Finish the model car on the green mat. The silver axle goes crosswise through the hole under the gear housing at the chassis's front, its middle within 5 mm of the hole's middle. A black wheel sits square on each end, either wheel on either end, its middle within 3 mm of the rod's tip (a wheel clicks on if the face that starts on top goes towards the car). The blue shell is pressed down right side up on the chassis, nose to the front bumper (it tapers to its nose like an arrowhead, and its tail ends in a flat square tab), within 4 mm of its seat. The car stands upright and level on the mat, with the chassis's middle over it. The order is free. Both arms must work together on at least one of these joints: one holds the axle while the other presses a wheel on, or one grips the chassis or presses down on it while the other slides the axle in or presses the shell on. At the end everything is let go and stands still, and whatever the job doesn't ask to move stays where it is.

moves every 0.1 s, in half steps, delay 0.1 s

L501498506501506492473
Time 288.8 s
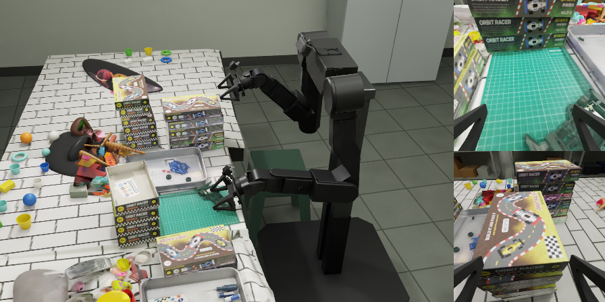C534 R491750718407536490489501599099e590787741 L485794598409539488488500599099e605788601

R500494502 L503496510502512482473
R500494502 L499482512500518478484
R500494502 L494468517500522478500
L494468523499528476500
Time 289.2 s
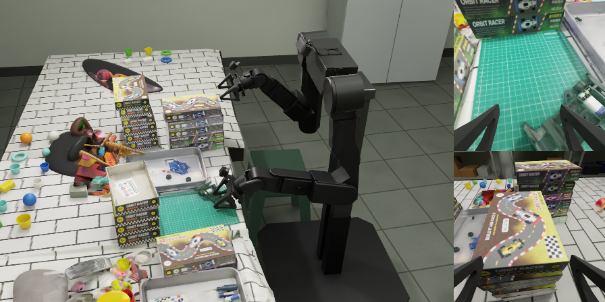C534 R491750718407536490489501599099e590787741 L487796599416555497496500600070e603787597

L497474526497532470500
L497480524493538471500
L495484524492540477500
L500502520490542477500
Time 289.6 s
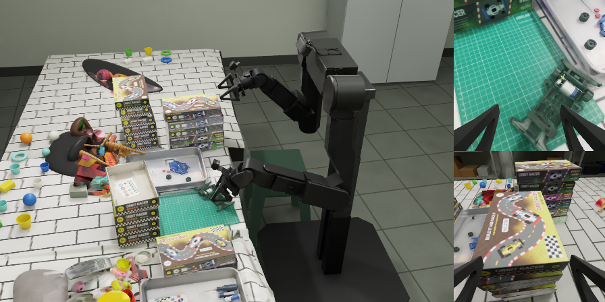C534 R491750718407536490489501599099e590787741 L487793605432572515522499598071e594784586

L500516518490544477500
L501524514490546481500
L499526512490546485500
L501528510490540485500e452454439
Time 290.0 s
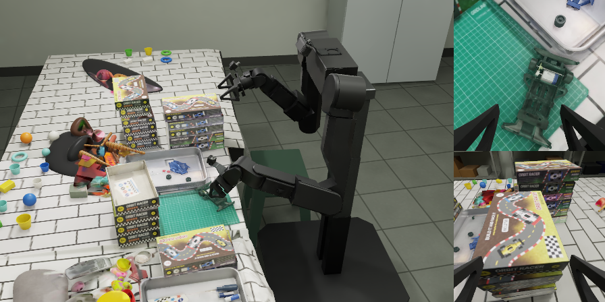C534 R491750718407536490489501599099e590787741 L488795611451581531553500585071e584778574

L499524510491534487500e453454447
L502520504489528491500
L499516506493520493500
L501512508497516494500
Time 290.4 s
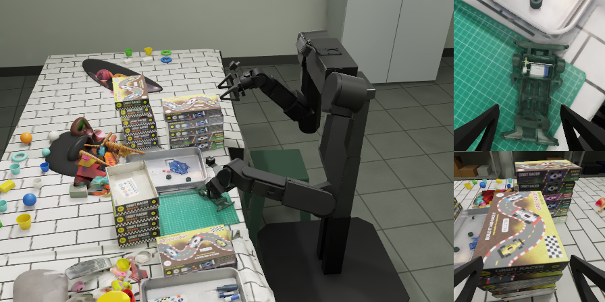C534 R491750718407536490489501599099e590787741 L489799613464586535571501570071e577770565

L500508502496512496500e476474475
L496504498496506498500e481472472
L501504494496506498500
hold
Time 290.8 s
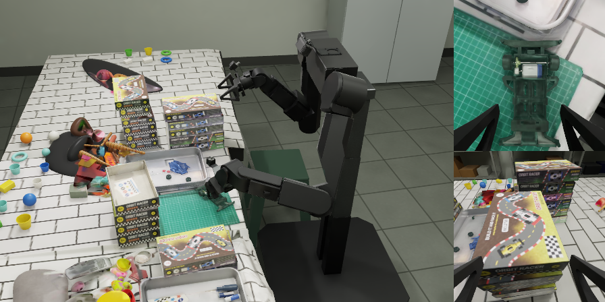C534 R491750718407536490489501599099e590787741 L489800614469588536577501564071e573767562

hold
hold
hold
L498504502
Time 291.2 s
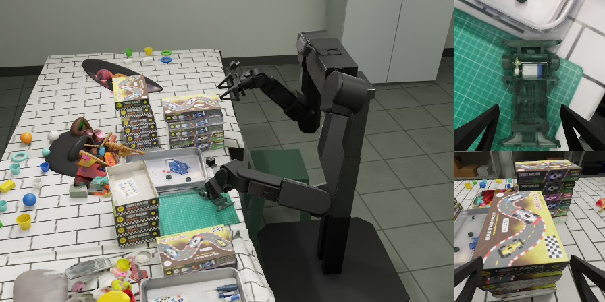C534 R491750718407536490489501599099e590787741 L489801614470588536577501564071e573766562

L498510502
L500516502
L500518502
L502520502e497494494
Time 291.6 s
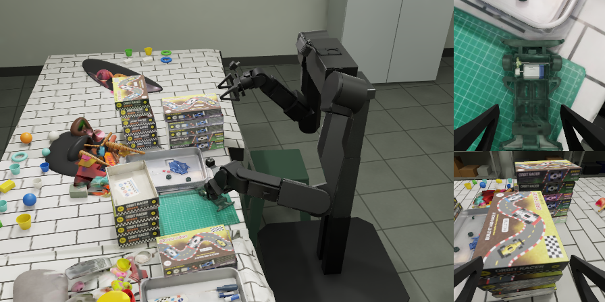C534 R491750718407536490489501599099e590787741 L488802614469588536577501564071e573766562

L504522502e497494494
L504520498
L499516494
L500512498
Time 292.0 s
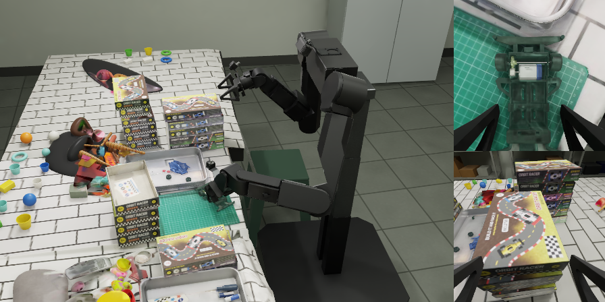C534 R491750718407536490489501599099e590787741 L489805614470588537578500563071e572766561

L502508500
L502504500
L502504500
L502504500
L502504500
hold
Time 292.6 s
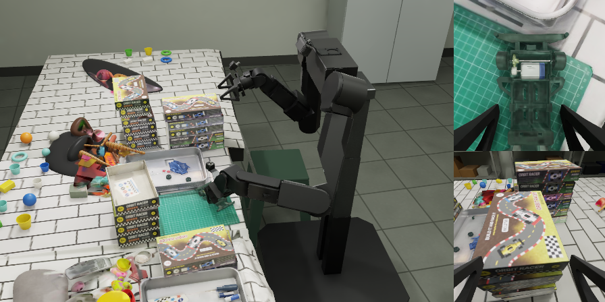C534 R491750718407536490489501599099e590787741 L489806614470588537577500563071e572766561

hold
L502504502
L502502502500500498464
L500500500500500500464
L500500502500500500477
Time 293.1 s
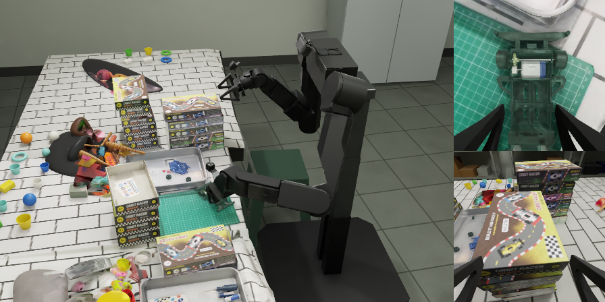C534 R491750718407536490489501599099e590787741 L489806614470588536577501563052e572766561

L502496500500500500490
L502496502500500500491
L502496502500500500491
L500490504
L500482502
L500476504502494500490
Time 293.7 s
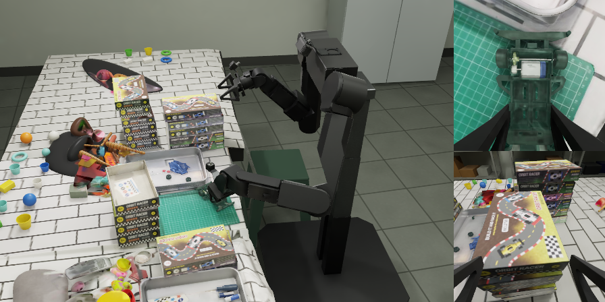C534 R491750718407536490489501599099e590787741 L489806613471589535577500564044e572766561

L497468506502488502492
L497470510504480504492
L497478512504472504492
L502490518504464502490e522526524
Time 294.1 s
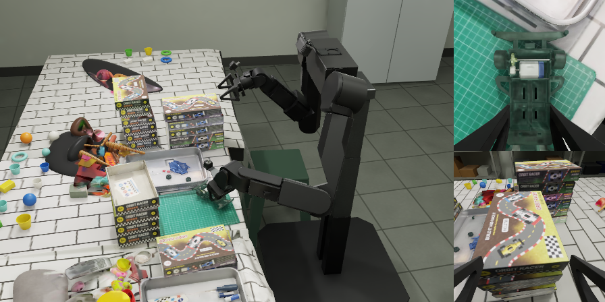C534 R491750718407536490489501599099e590787741 L488803612467589530568501573043e573767562

L500490520506460505490e521528530
L500488516502460504490
L503492526504460502490
L501488524506458505490
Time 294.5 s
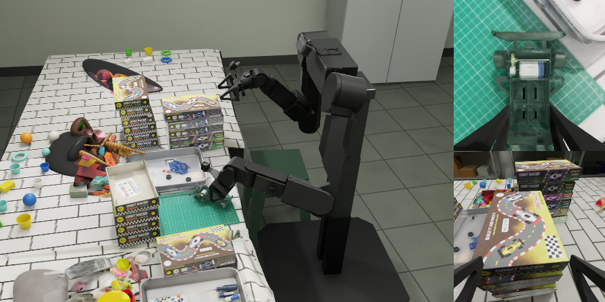C534 R491750718407536490489501599099e590787741 L487803612458589517542502591043e577773569

L498488518506458505490
L501492514506458503490e501526546
L500498516506456503490e497522548
L500504516502474502490
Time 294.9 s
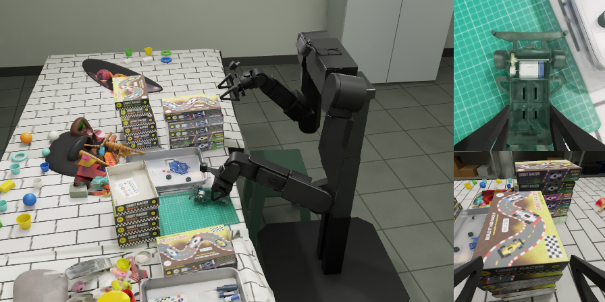C534 R491750718407536490489501599099e590787741 L486803612453588502509502600043e578779579

L503514524506488501490
L507518513502494498490
L508522503
L506514503
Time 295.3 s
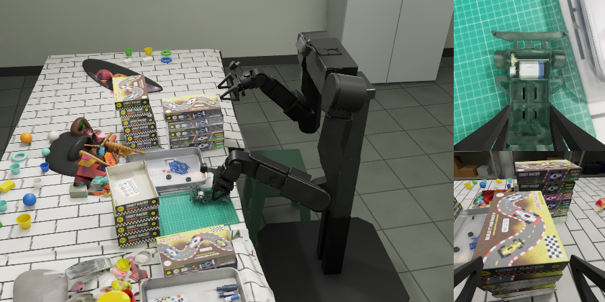C534 R491750718407536490489501599099e590787741 L486804614452588499500502600043e577781583

L506508505e501498494
L505504507e501498494
L504502504
hold
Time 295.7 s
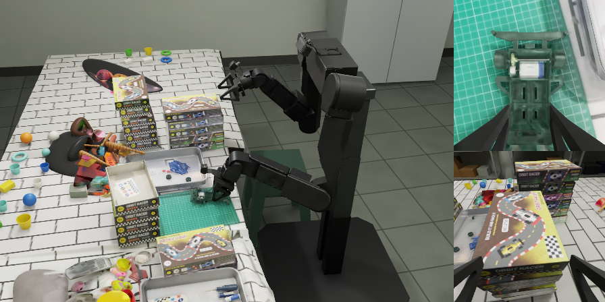C534 R491750718407536490489501599099e590787741 L486806616453588499500501600043e577781583

hold
hold
hold
hold
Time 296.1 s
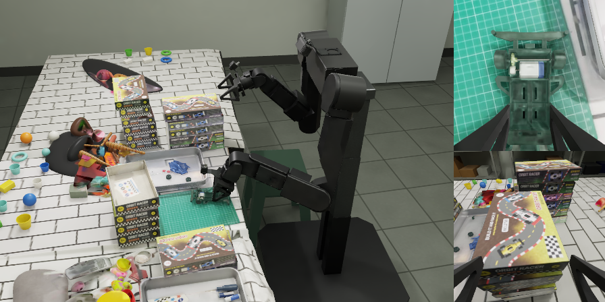C534 R491750718407536490489501599099e590787741 L486806615453588499500501600043e578781583

hold
L500498500502500500518
L500500502502500500517
L498498500500500502514
hold
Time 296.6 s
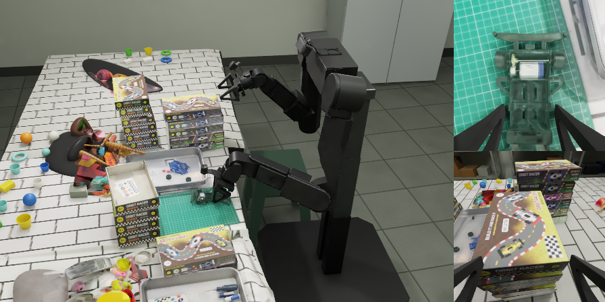C534 R491750718407536490489501599099e590787741 L486806616453588500500500600058e578781583

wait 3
L500496500
L500490500
L500478500
L498468500
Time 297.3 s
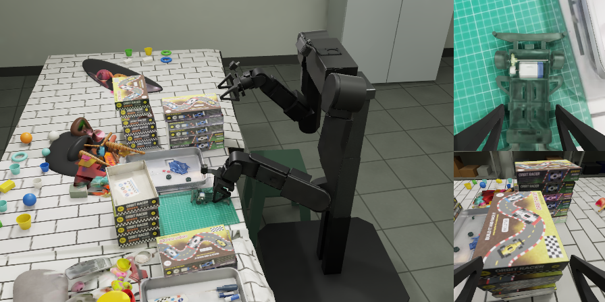C534 R491750718407536490489501599099e590787741 L487805616453588500500500600059e577781583

L490454503e475488487
L479442508e461484488
L459432526497498510500
L449434543499494512500
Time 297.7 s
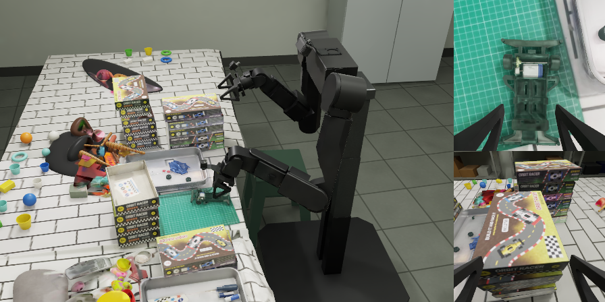C534 R491750718407536490489501599099e590787741 L486798615454589497497501600059e573779582

L443456564503496512477
L439474568503496512477
L446494557501494506486
L446500555499492506500e445492548
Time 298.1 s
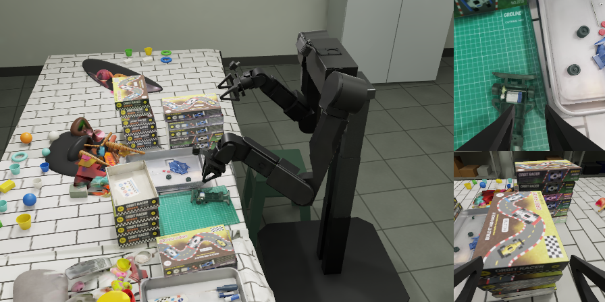C534 R491750718407536490489501599099e590787741 L476790624446584495492500600035e563779590

L440502558499492508500e442488552
L442504558497494506500
L450516553498494504500
L457522546498496504500
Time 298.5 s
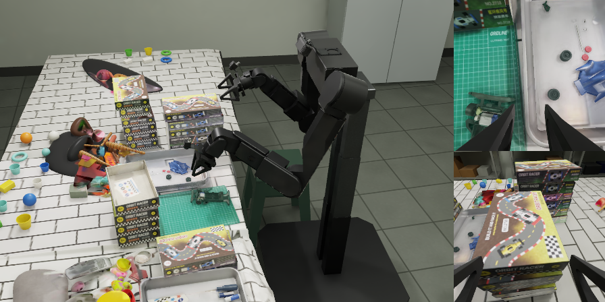C534 R491750718407536490489501599099e590787741 L465790633442581492485500599035e555778600

L466524537498496502500
L475522528
L480520522498498500500
L484518516
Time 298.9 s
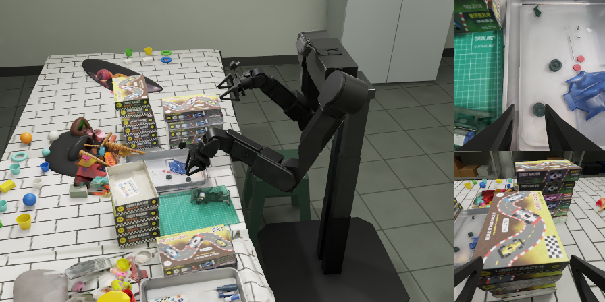C534 R491750718407536490489501599099e590787741 L460795638440579489482500598035e551777607

L488514517e481490504
L488508515500500502500e482490498
L487506513
L489512505
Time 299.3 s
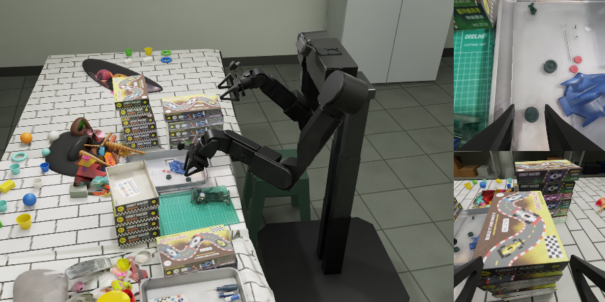C534 R491750718407536490489501599099e590787741 L458797641439579489481500598035e550777608

L491510505
L491506507
L491504509500500502500
L493500509
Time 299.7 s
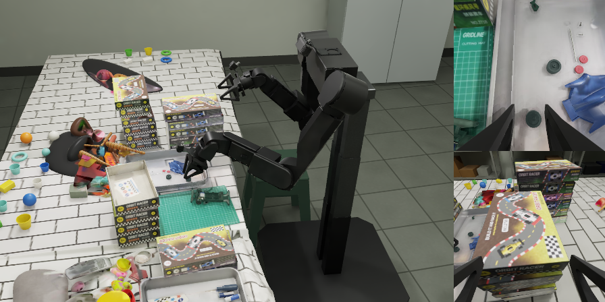C534 R491750718407536490489501599099e590787741 L457800640439579488481501598035e549777608

L495498512e486490499
L495498510e486490497
L493494507
L494496497
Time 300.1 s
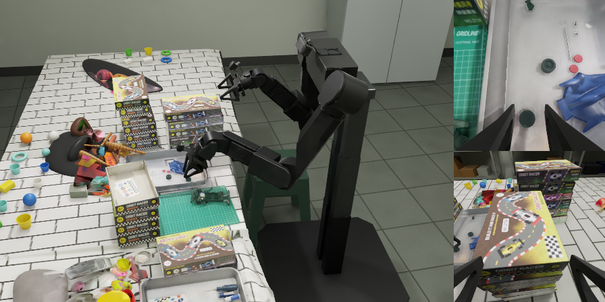C534 R491750718407536490489501599099e590787741 L457800642439579489481499598035e548776608

L494498497
L494498499
hold
hold
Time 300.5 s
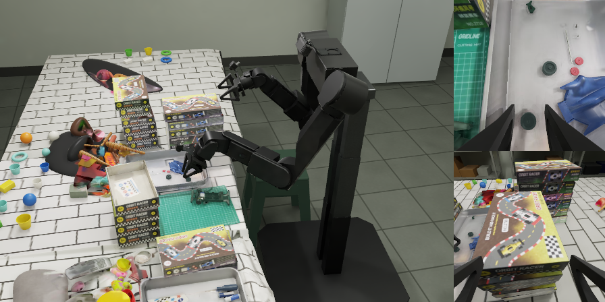C534 R491750718407536490489501599099e590787741 L456800642439578488481500598035e548776608

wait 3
L504506500
L506510499
L508514499
L512520501
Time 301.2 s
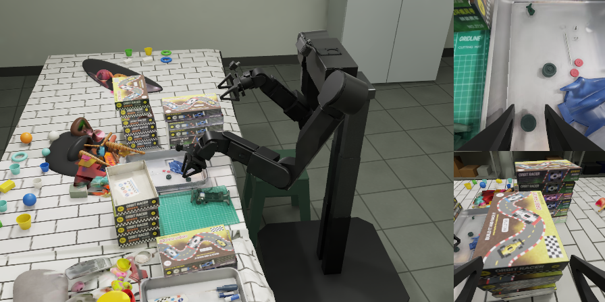C534 R491750718407536490489501599099e590787741 L456799642438578488481500598035e548776608

L514524501
L518528502e507504493
L518524502e505502492
L510516499
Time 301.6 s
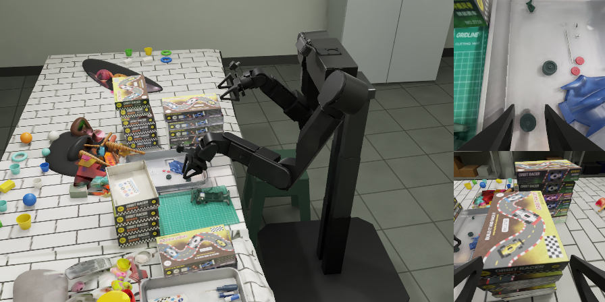C534 R491750718407536490489501599099e590787741 L457801642438578488481500598035e548776607

L506508501
L508508503
L508508503
L506508503
L506508503
L506506503
L506506503
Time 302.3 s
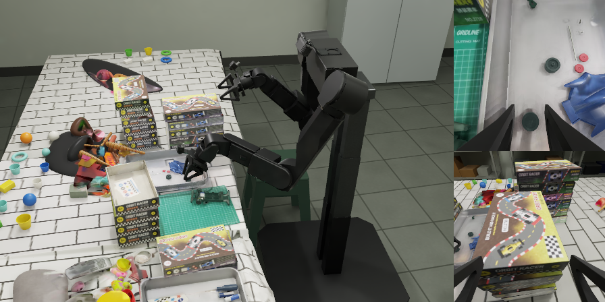C534 R491750718407536490489501599099e590787741 L457802642438578488481500598035e548776606

hold
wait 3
L504502502
L506508505
L510512503
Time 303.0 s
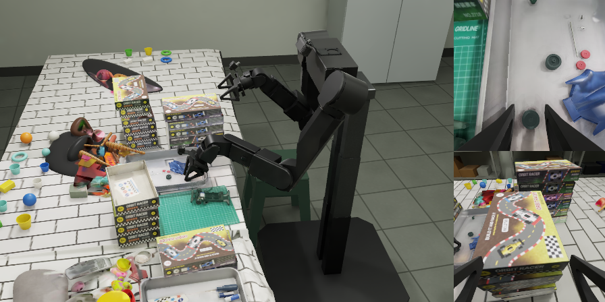C534 R491750718407536490489501599099e590787741 L458803642439578488481500598035e549776607

L510512503
L506508503
L506506505
L508508505
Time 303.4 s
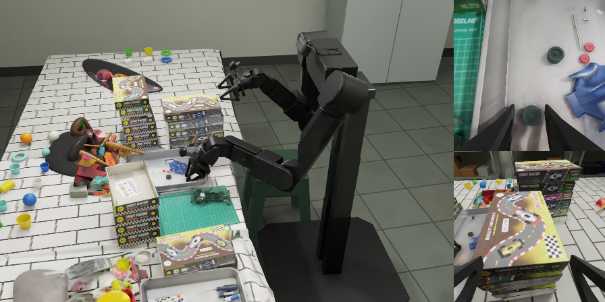C534 R491750718407536490489501599099e590787741 L459805642439578488481501598035e551777607

L508508505e497496494
L506504505e493496493
hold
hold
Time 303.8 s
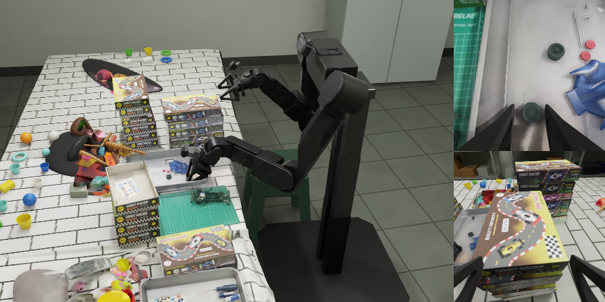C534 R491750718407536490489501599099e590787741 L460806642438578488480500598035e551777606

hold
L498500500498500500477
L498500500500500498477
L498500498500500500487
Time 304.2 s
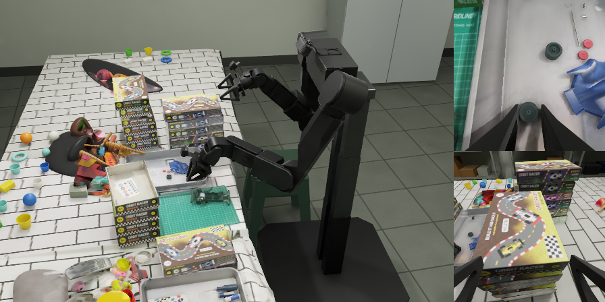C534 R491750718407536490489501599099e590787741 L461806643438578488481500598023e551777606

L498502496500498500493
L496500496500498500493
L498500496498500500493
L496498496
L492492495
L486480495
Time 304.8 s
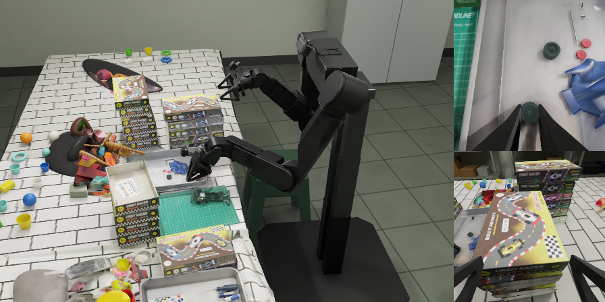C534 R491750718407536490489501599099e590787741 L461806643439578488481500598020e550777606

L481470492500500500490
L479446494500500496490
L482426496501498492490
L493412505504498484490
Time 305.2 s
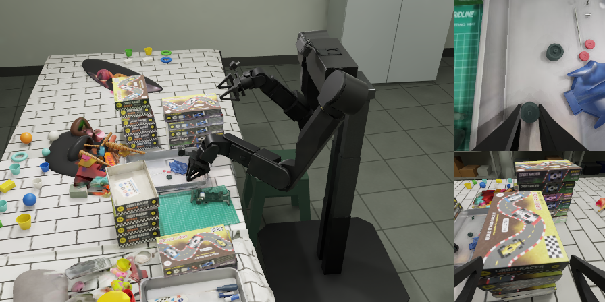C534 R491750718407536490489501599099e590787741 L460803642446583488480501598020e546774605

L512410517509498475490
L532432523512494467490e377362427
L547454527512490459490e342290411
L551462497494494457490e366296436
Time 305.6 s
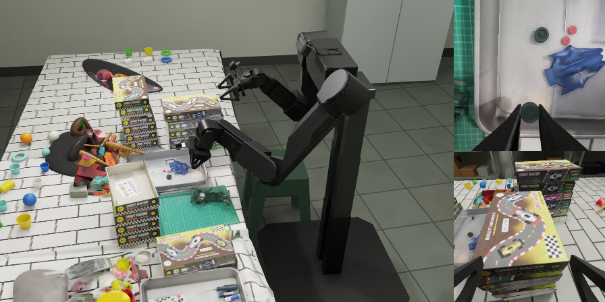C534 R491750718407536490489501599099e590787741 L467794648471596499474493596020e532760600

L562470503499492452490e412346479
L562478521507494456490
L570490538515494453490
L566496537517492454490
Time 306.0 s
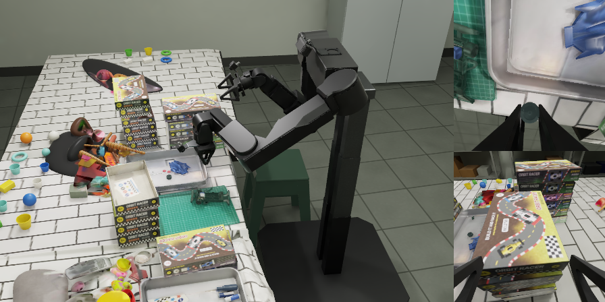C534 R491750718407536490489501599099e590787741 L481790649510599504464500593020e516733593

L553490532517490458490
L542502525518490462490
L530518517516492467490
L519536512513494471490
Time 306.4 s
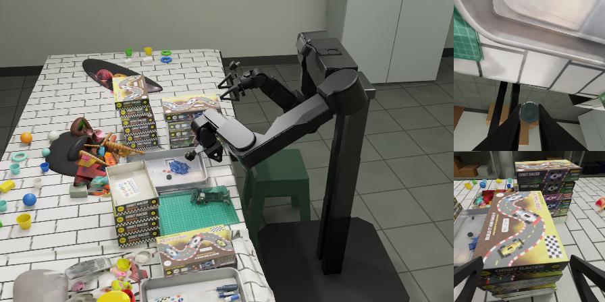C534 R491750718407536490489501599099e590787741 L492791654540590519457500590020e515731593

L509552509510494477490
L509550511508494481490
L505544509508496485490
L503532508505498492490e494498517
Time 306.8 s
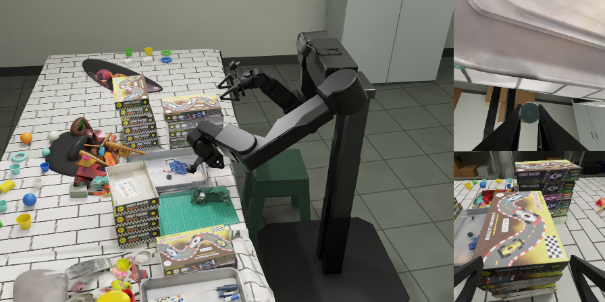C534 R491750718407536490489501599099e590787741 L494799654552581526454501589019e516735595

L501526506e492490515
L498518500496504502490
L491506505
L497504510
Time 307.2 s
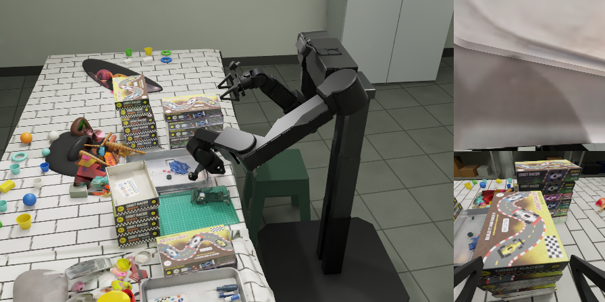C534 R491750718407536490489501599099e590787741 L495805654554579529452501588019e515735597

L501504510
L503504510e487478511
L503504510e487476513
L492502497493506507490
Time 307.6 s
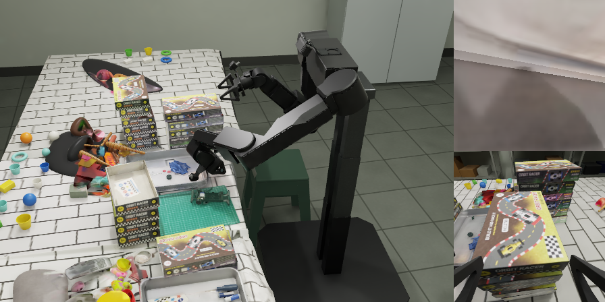C534 R491750718407536490489501599099e590787741 L496806656555577531452500588020e515734597

L496502502498504504490
L498502504
L498502504
L498502504
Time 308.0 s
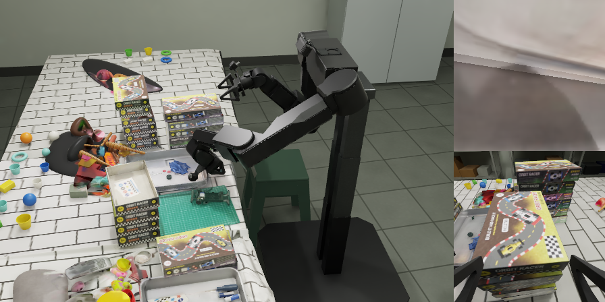C534 R491750718407536490489501599099e590787741 L495806655555578529453500588020e514733598

L498502504
L498502504
L498502504
L498502504
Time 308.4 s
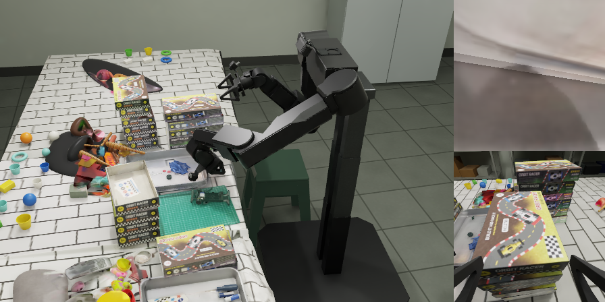C534 R491750718407536490489501599099e590787741 L495806655555578529453501588020e514732598

hold
L498502504
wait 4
L500502502500502502515
L500502502500500502515
L500500504500500500512
L503498506
